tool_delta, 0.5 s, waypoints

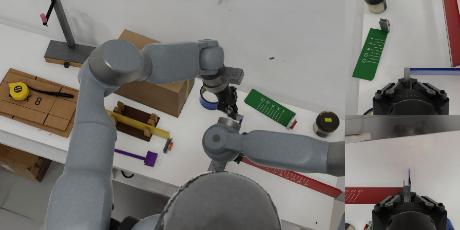R 177 1216 463, 18 95 25, -91 6 42, 13. L 209 1239 610, 40 90 -18, -40 0 -92, 13. Camera 1300, 0 90 44, 100 0 0

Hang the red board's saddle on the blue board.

R496506501500501499487 L499502502499499501487
